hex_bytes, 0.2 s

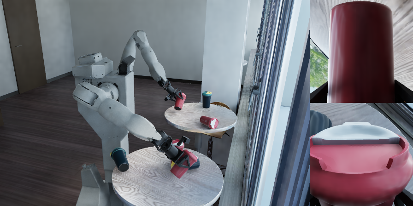R 146 756 1184, 61 77 20, 43 -11 -89, 77. L 208 763 2167, 68 72 -11, -49 56 66, 74. Base. Head 0 32. Camera 871, 0 34 94, 100 0 0

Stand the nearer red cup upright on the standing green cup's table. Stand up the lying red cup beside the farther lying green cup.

7DD7D97B57DF8A781A5BD7FF7BA80A8717589115C88008007FD800800
